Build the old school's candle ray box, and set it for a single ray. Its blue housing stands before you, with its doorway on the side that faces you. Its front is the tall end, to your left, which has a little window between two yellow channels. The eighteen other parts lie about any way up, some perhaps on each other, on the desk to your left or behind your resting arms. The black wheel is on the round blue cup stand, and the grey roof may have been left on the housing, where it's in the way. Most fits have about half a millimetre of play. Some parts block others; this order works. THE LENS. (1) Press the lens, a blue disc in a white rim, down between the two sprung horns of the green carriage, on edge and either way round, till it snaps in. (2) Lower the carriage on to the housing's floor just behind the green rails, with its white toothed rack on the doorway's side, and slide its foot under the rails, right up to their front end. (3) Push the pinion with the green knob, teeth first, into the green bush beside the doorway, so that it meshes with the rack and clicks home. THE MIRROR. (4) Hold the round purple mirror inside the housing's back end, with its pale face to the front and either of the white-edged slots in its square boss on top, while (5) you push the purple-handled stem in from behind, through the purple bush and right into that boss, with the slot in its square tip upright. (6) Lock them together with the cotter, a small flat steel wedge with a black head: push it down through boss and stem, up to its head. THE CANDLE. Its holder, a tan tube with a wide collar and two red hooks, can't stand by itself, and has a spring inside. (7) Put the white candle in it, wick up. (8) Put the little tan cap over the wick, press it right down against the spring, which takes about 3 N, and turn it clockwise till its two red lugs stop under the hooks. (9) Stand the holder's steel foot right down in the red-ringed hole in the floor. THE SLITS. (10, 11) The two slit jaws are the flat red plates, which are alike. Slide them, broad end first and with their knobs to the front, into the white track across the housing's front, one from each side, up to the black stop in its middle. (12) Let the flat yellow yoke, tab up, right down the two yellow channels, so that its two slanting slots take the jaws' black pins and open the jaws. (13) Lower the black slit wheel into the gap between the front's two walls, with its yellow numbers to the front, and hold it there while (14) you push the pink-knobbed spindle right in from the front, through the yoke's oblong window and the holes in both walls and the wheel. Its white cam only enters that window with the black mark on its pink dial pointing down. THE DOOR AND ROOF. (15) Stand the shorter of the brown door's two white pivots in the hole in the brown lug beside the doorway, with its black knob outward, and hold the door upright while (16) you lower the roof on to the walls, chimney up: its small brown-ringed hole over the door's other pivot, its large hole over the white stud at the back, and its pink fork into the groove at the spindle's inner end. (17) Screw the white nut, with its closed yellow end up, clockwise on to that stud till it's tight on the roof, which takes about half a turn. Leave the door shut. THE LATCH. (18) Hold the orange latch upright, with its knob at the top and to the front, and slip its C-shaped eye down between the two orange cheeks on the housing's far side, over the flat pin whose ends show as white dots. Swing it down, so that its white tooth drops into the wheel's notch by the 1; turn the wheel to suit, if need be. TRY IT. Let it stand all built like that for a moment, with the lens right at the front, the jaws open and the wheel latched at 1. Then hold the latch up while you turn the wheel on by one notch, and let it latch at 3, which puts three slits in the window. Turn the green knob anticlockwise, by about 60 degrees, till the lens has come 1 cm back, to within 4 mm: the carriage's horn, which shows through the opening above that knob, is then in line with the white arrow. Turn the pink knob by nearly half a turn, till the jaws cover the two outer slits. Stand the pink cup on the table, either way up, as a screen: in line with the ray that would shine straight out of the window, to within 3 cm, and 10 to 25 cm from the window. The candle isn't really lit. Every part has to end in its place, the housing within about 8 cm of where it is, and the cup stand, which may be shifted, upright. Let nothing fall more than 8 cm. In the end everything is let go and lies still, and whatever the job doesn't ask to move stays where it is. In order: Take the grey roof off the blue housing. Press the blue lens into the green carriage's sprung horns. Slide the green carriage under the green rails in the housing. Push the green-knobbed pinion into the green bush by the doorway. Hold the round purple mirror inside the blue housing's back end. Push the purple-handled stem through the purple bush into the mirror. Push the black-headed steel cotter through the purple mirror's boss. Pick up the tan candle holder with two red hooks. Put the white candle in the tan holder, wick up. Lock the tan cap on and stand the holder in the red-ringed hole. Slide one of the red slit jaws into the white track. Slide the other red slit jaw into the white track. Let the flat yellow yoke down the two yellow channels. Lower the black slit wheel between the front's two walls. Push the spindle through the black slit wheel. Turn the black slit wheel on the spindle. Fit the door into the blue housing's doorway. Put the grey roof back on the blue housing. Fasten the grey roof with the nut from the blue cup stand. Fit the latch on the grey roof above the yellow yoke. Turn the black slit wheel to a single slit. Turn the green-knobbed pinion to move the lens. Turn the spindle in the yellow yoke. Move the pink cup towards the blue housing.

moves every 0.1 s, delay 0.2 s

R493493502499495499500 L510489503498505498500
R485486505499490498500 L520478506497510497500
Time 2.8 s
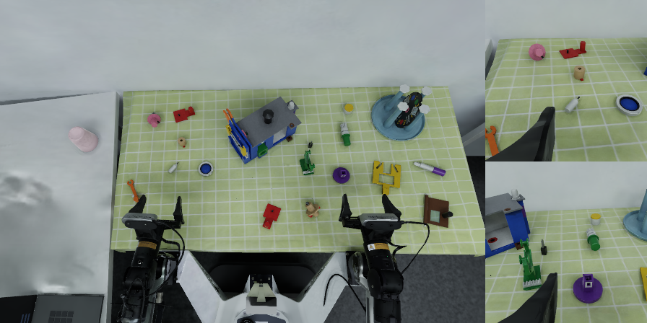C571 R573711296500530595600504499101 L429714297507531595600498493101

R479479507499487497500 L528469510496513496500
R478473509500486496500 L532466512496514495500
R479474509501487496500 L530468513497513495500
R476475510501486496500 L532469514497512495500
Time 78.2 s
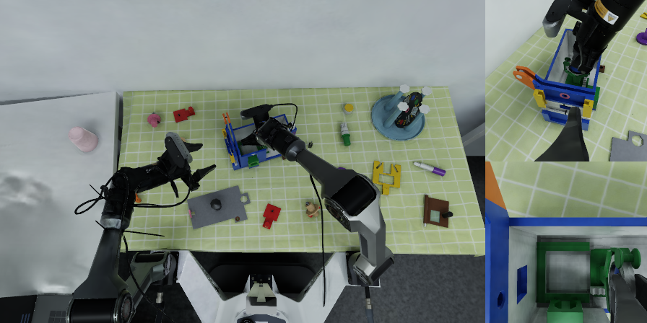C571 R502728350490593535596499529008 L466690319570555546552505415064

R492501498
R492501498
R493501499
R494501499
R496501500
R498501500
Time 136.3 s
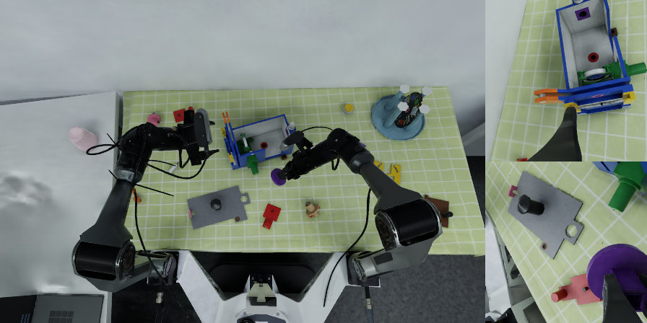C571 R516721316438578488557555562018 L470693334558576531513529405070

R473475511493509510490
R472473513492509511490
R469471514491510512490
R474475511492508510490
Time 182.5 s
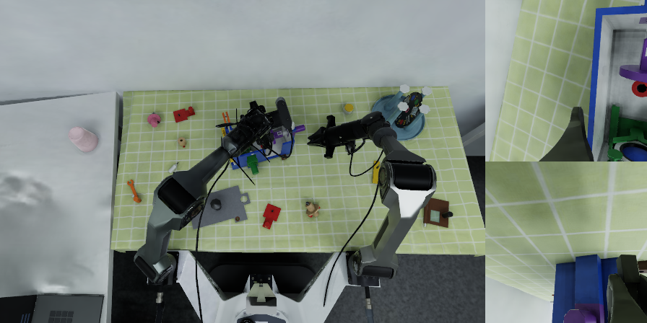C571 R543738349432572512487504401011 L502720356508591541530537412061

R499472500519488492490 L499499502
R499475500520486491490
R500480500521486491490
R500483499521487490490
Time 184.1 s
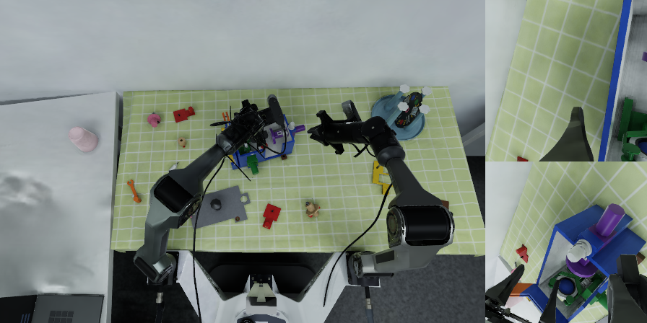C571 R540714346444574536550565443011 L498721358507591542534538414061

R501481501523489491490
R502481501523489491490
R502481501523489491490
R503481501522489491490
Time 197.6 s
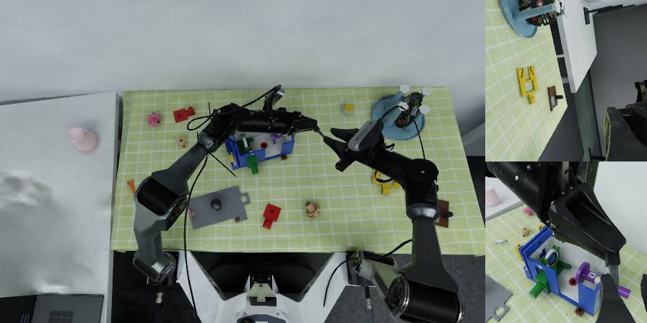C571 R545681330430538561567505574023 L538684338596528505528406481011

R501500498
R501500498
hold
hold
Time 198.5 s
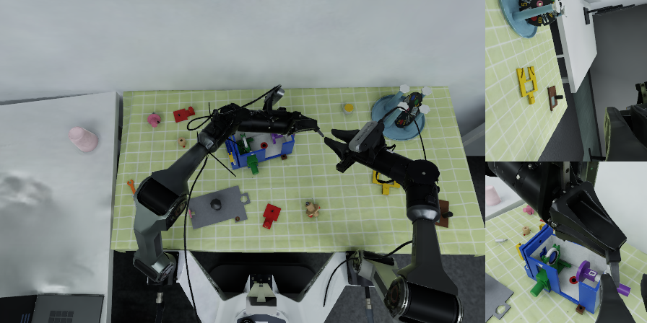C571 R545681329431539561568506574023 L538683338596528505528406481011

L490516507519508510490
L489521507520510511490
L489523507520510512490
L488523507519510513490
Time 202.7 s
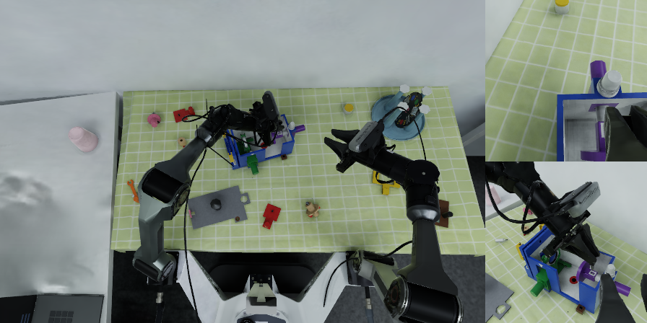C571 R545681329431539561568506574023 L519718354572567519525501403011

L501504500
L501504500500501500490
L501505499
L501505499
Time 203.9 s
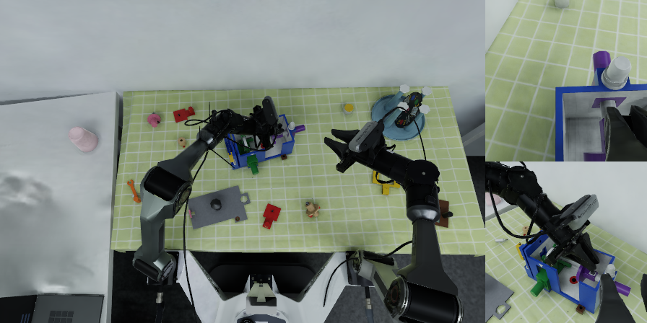C571 R545681329431539561568506574023 L519724354573566520524502403011

hold
L500503500499500501490
L500505501498499501490
L500506502
L500506502498499500490
L500506501
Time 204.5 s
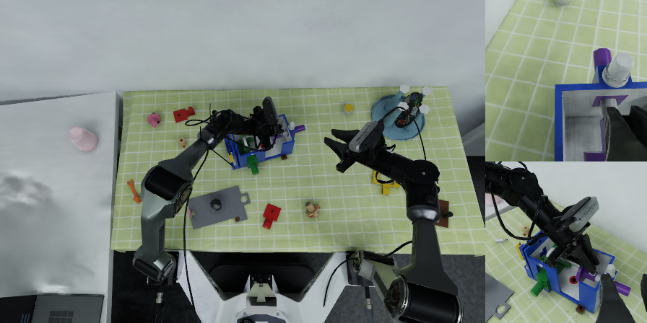C571 R545681329431539561568506574023 L519725354572566519525501403011

L499506501498500501490
L499505501
L499503501
L499502500
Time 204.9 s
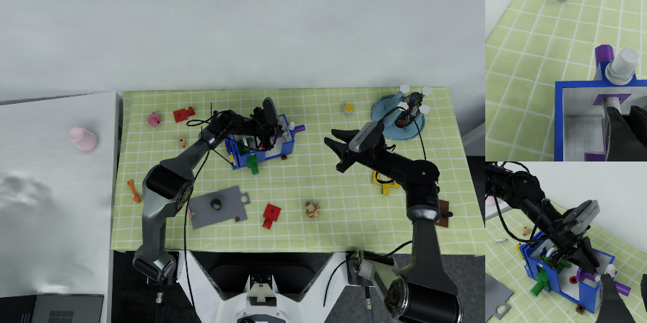C571 R545681329431539561568506574023 L519727354572567519525500403011

L499502500
L499502500
L499503500
L499502500
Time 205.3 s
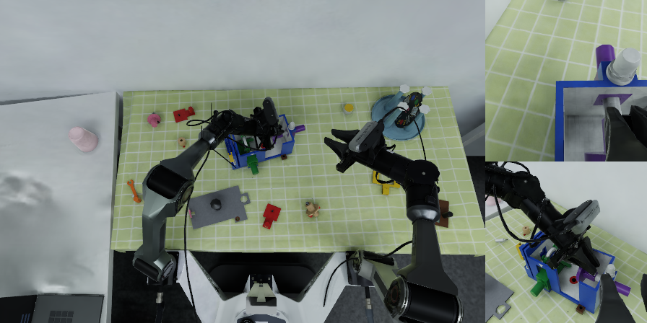C571 R545681329431539561568506574023 L519727355572567519526499403011

L499502500
L499502500
L499502500
hold
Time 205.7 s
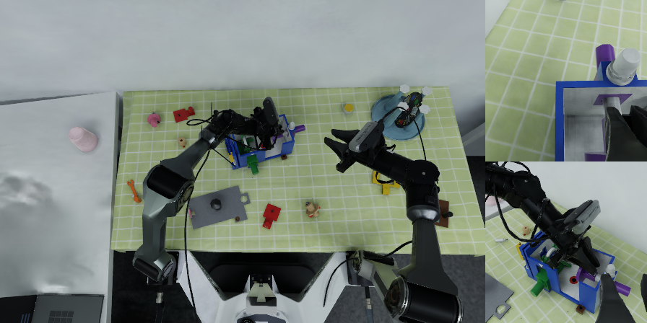C571 R545681329431539561568506574023 L519727355572567518525499403011

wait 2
L500500500
L500500499
L500500499500500500514
L500500500500500500506
hold
L500496500
L501494500
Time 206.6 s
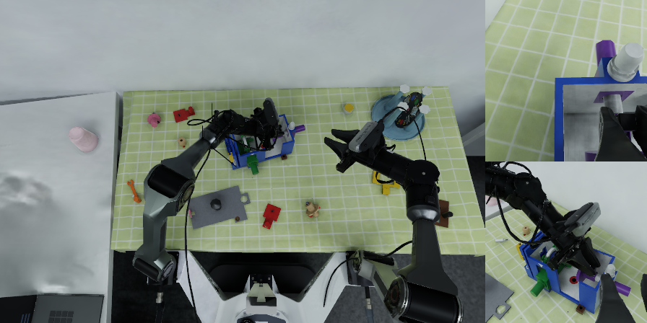C571 R545681329431539561568506574023 L519728354571568518525499403019

L501494500
L500495500
L498493500
L495491499
L491488497
L487487496
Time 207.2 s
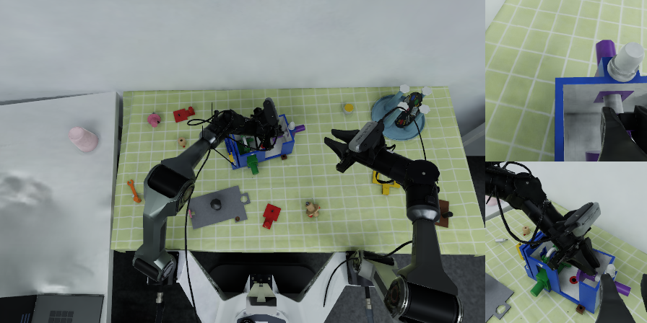C571 R545681329431539561568506574023 L519728355571568518525499403017

L483484494
L481482492
L487487493
L493493495
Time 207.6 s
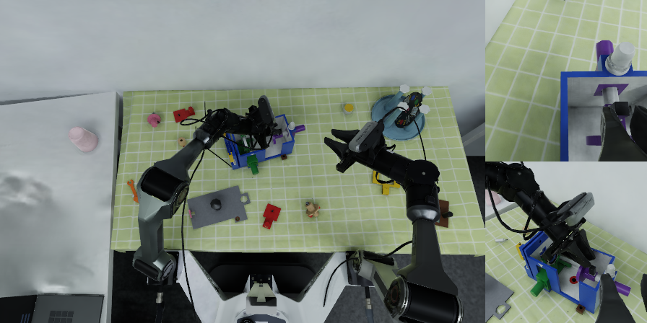C571 R545681329431539561568506574023 L515723354571567519526500403017

L498498496
L499500496
L500500496
L500500496
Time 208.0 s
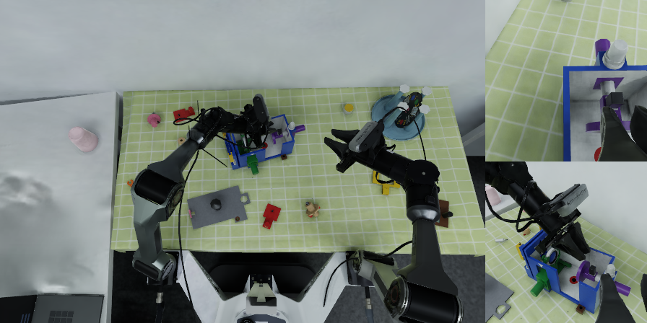C571 R545681329431539561568506574023 L512720354571567520526500403017

L500499497
hold
hold
hold
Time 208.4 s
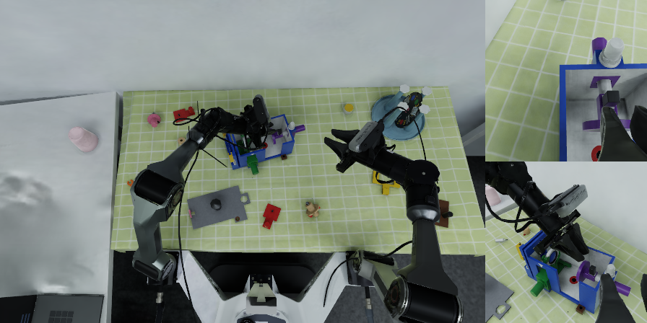C571 R545681329431539561568506574023 L512720353572567519525500403017

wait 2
R496509490497499495500
R492518480494498490500
R492527472492498486506
R493532470491499484506
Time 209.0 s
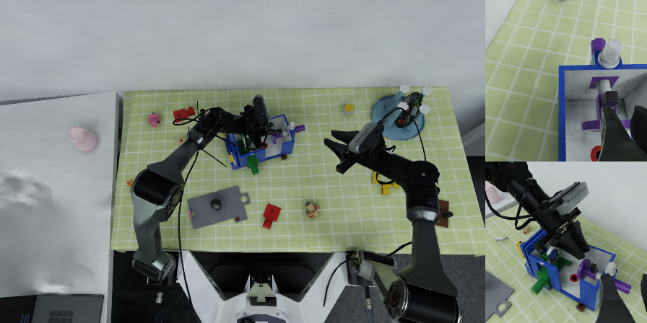C571 R545682327431542560567505574023 L512720353572567518525500403017

R496528475493500486500
R498529478492501487506
R500532479492502486505
R501530482492502488500
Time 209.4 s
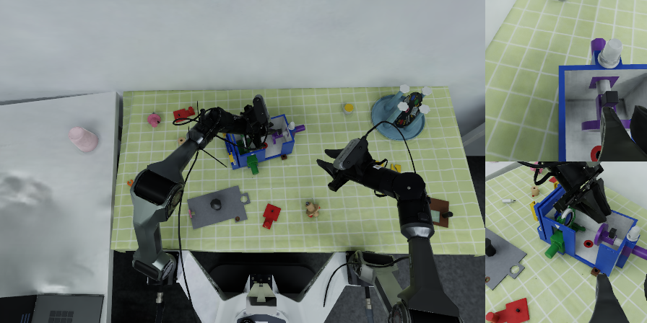C571 R541692317437558553565502576030 L512720353572567518525499403017

R501532483491503488506
R500535484489503489506
R500531487490503490500
R501532487490503490505
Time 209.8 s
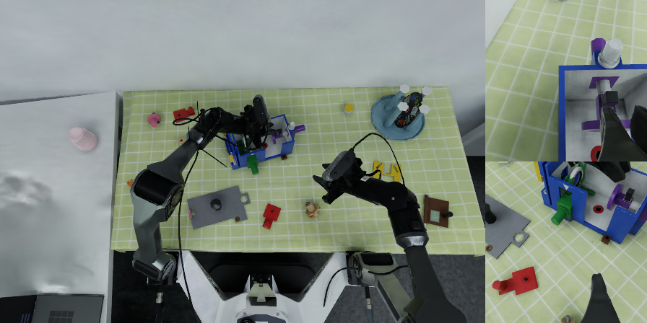C571 R541702310447571545566502575037 L512720353572567518525499403017

R501535485489503489505
R501533487490503490500
R502534486490502489500
R502533486491502489500
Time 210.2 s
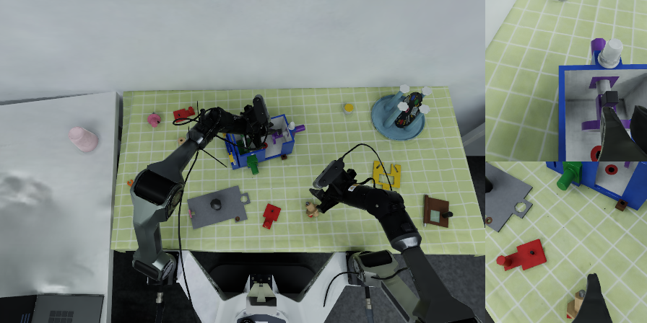C571 R541713303456582537568504573043 L512720353572567518525499403017

R502531487492502489500
R502521493495502493500
R502517495497501494500
R501515495498500494500
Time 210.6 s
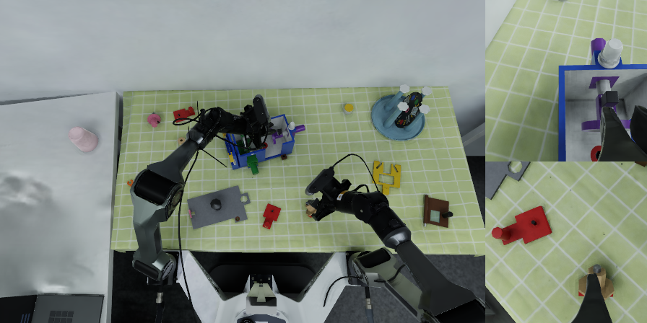C571 R541723297467590527570505571043 L512720353572567518525499403017

R500515494498500494500
R501513496498500494500
R500511497499500495500
R500510498499500496500
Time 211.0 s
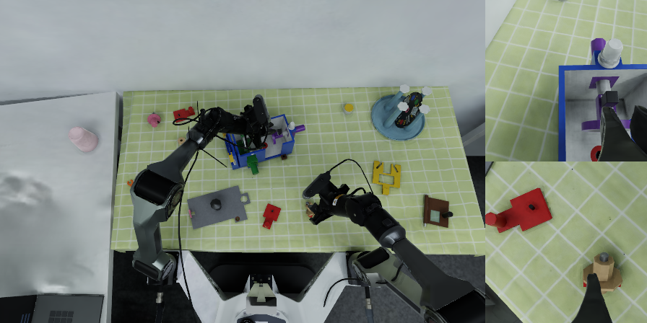C571 R542728295473593523571503570043 L512720353572567518525499403017

R500510498500500496500
R500509498500500496500
R500509498500500497500
R499506500
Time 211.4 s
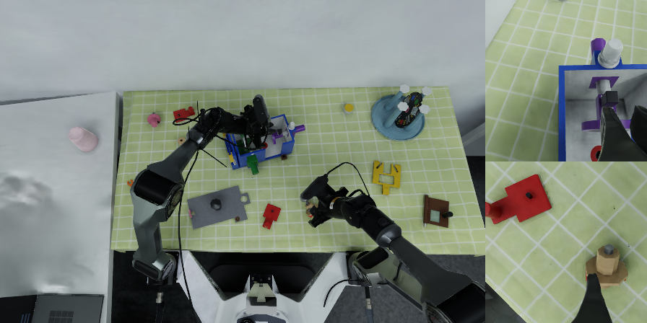C571 R542731293477595521572501570043 L512720353572567518525499403017

R499504501
R498502502
R498502503
R498502503
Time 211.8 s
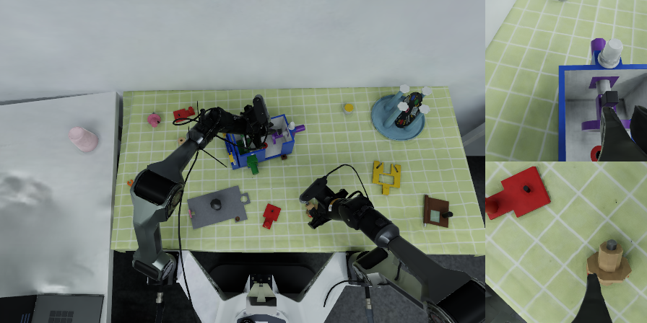C571 R543732292479596521572501569043 L512720353572567518525499403017

R498502502
R498501502
hold
hold
hold
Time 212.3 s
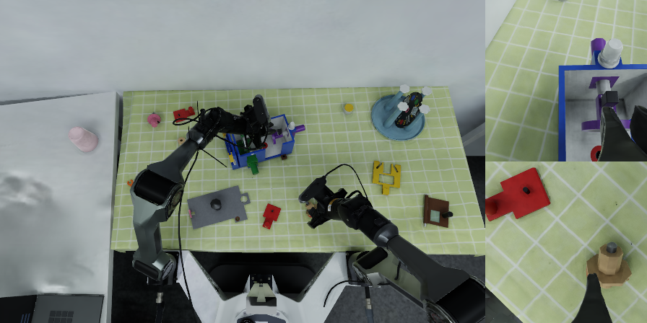C571 R542733293479595521572500570043 L512720353572567518525499403017

hold
R497509503
R494517505499500500500
R494515504
R494514504
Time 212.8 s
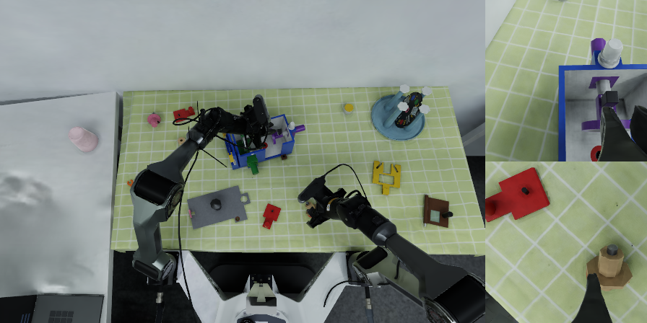C571 R542734293480596521571500570043 L512720353572567518525499403017

R494513504
R494514503
R495511503
R496509502
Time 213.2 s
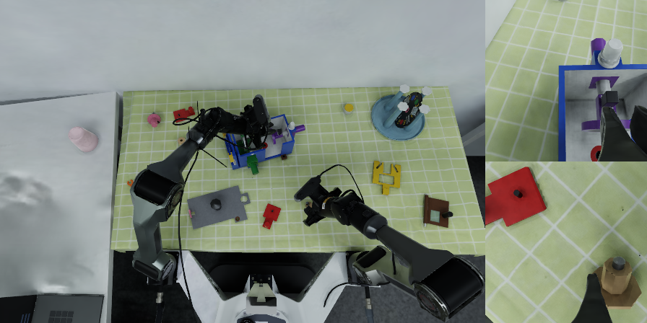C571 R540740295480596521572500570043 L512720353572567518525499403017

R497508501
R498508501
R498507501
R498506501
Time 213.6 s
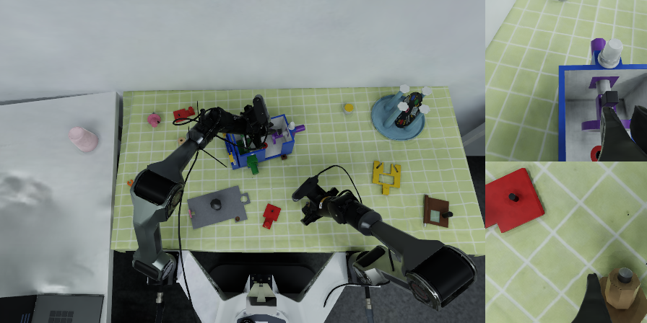C571 R539743296480596521572500570043 L512720353572567518525499403017

R498507501
R498505500
R499502499
hold
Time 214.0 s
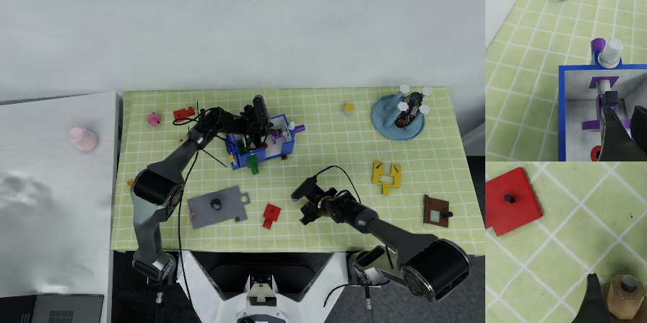C571 R539745296480596521572500570043 L512720353572567518525499403017

hold
hold
R499500498
R499500498
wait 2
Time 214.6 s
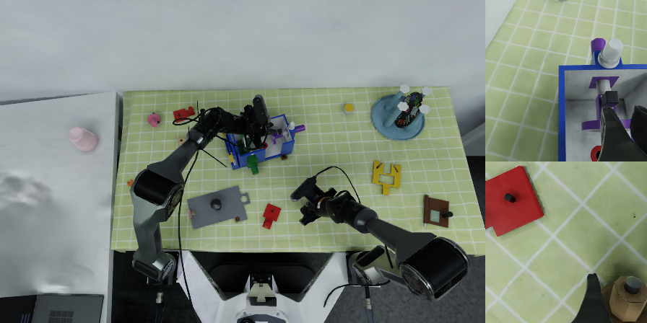C571 R539746296480596520571500570043 L512720353572567518525499403017

R500500499500500500467
R500500500500500500467
R500499500500500500481
R500499500500500500489
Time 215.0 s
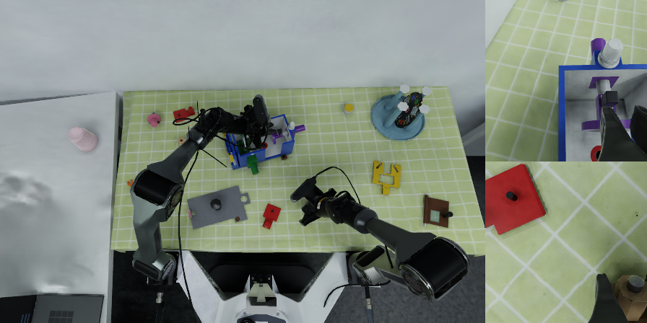C571 R539746296480596520571500570025 L512720353572567518525499403017

R500499500500500500489
R500500500500500500489
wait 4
L487495496497498503500
L473489493495496506500
L476491494495497505500
L471491494495495507500
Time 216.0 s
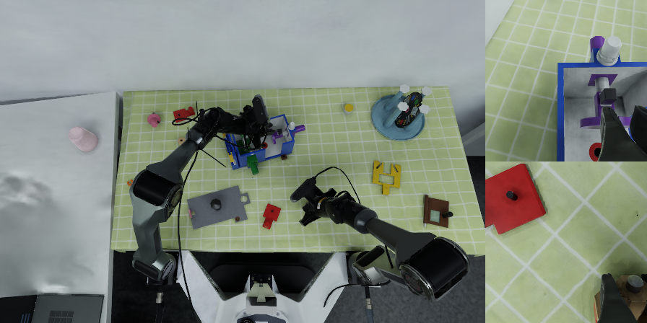C571 R539746296480596520571500570022 L510719352570569518526498403017

L467493493494494508500
L464493491493493509500
L460493492493492510506
L457495491493491511506
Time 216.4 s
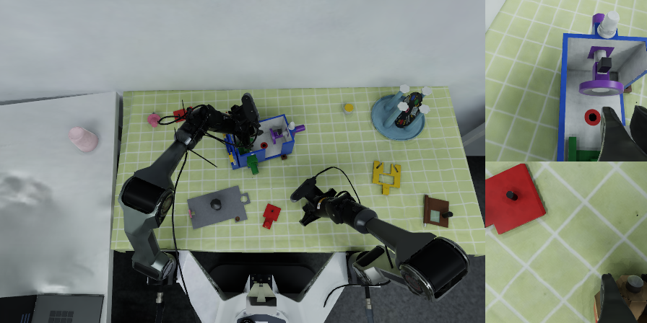C571 R539746296480596520571500570022 L500716350564575517531495405017

L459497491494491511500
L458499491494491511500
L457501491494490511500
L459501491494490510500
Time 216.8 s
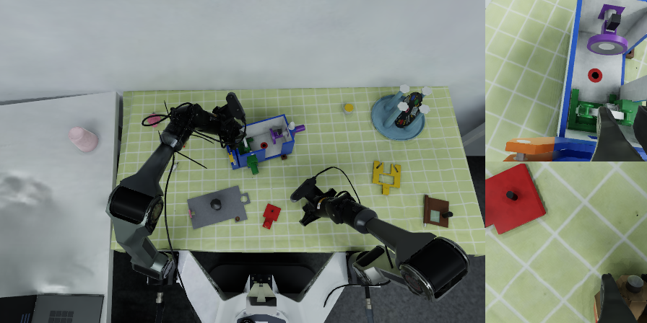C571 R539746296480596520571500570022 L487713347552583517541493409022

L458505492494490510508
L458508492493491510508
L459510492493491510500
L460514492493491510500
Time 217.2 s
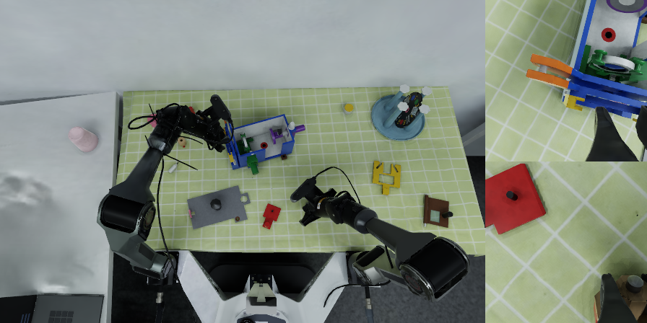C571 R539746296480596520571500570022 L473713344540590517551493414028

L460517493494491510500
L461518494494491510500
L461519494494491510505
L461520493495491510505
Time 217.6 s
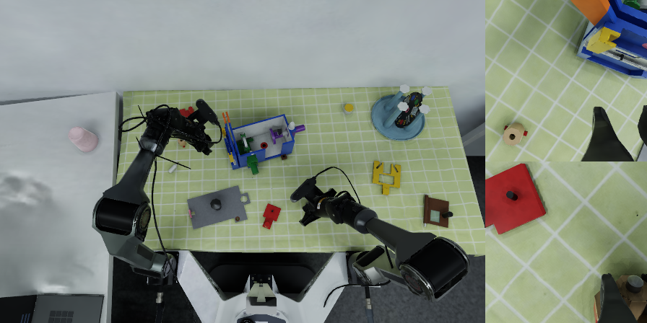C571 R539746296480596520571500570022 L459718342528595513560493421030

L463521494495492509500
L463522493495493509500
L463522493495493509500
L465522493495493509500
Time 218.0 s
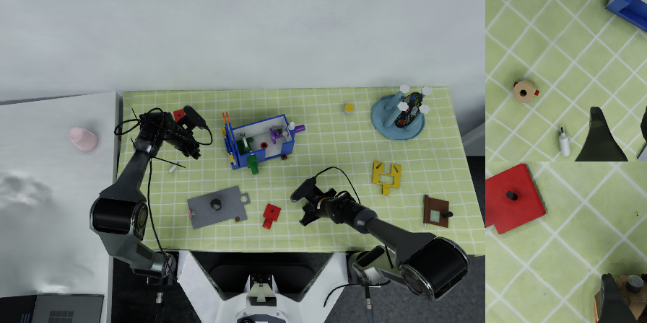C571 R539746296480596520571500570022 L447724339517598509568495427035

L476517497497495506500
L480515498498496505500
L483515499498497504500
L483515498498497504500
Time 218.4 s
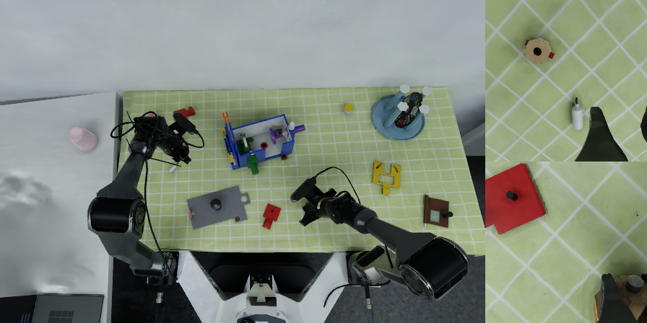C571 R539746296480596520571500570022 L437729336508600504573497432035

L485513498499497504500
L487511499499497503500
L489510501499498503500
L490509501499498503500
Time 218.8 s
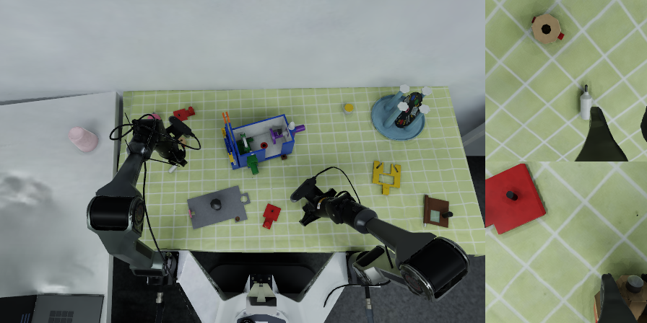C571 R539746296480596520571500570022 L432732334504600502576498434035

L491510501
L491510500499499502500
L491509500
L494507502
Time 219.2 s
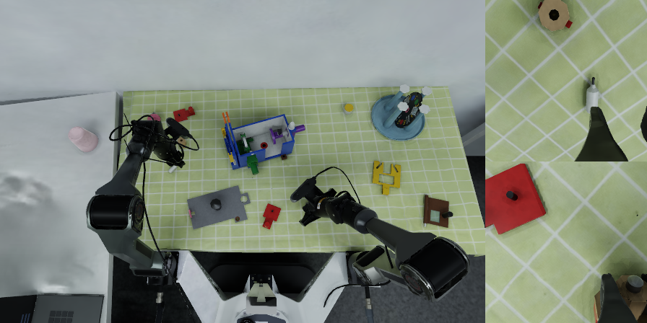C571 R539746296480596520571500570022 L430733333501600500577499436035

L496506503
L498505503
L498505503
L498505503
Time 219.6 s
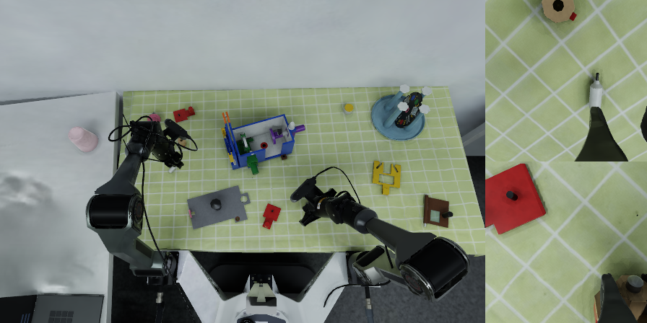C571 R539746296480596520571500570022 L428734333501600499578499437035

L498505503
L498504502
L499502501
hold
hold
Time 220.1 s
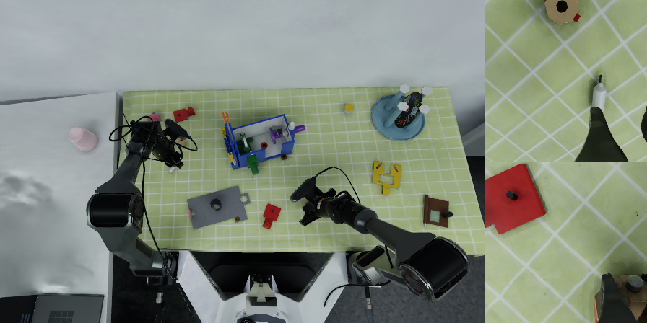C571 R539746296480596520571500570022 L428735333501600500578499437035

hold
L499510501
L497519502
L497517502
L498516501
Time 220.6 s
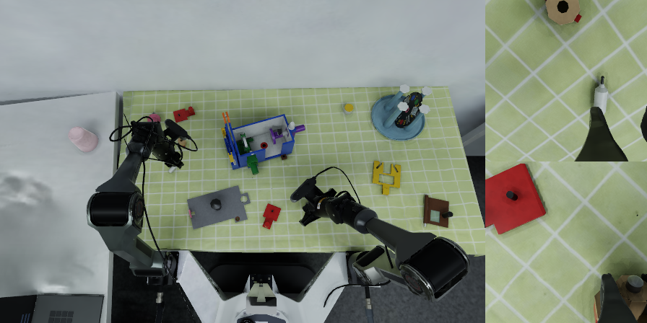C571 R539746296480596520571500570022 L428737334500600500577500437035

L498514502
L498514502
L499511501
L500509501
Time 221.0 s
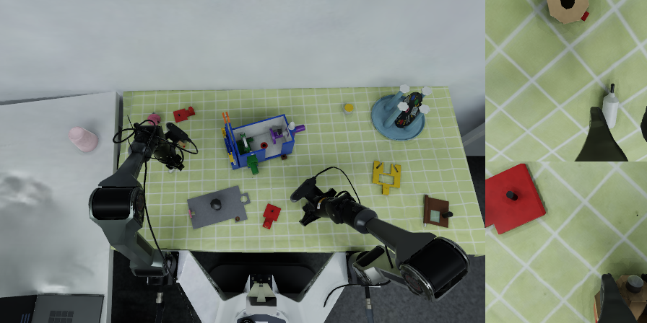C571 R539746296480596520571500570022 L427743334500600500577499436035

L500508501
L500509501
L501507500
L501507500
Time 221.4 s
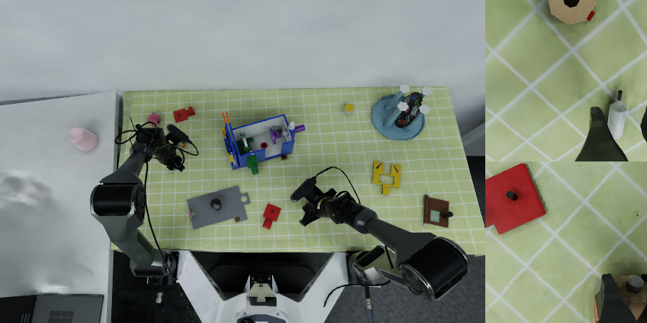C571 R539746296480596520571500570022 L426746334500600500577500436035

L501507500
L501505500
L501502500
hold
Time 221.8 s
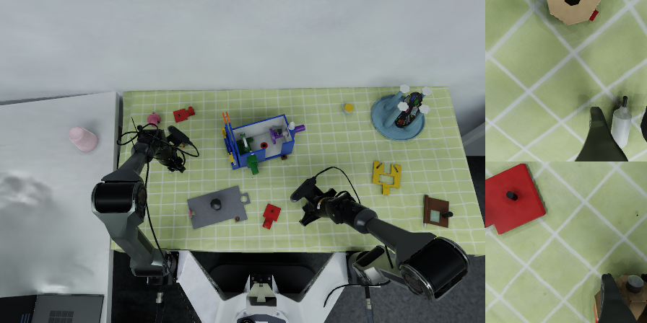C571 R539746296480596520571500570022 L426749334500600500577500436035

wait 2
L502499501
L503498501
L503498501
L502498501
L501498501500499500471
L501498501500499500471
L501498501500499500486
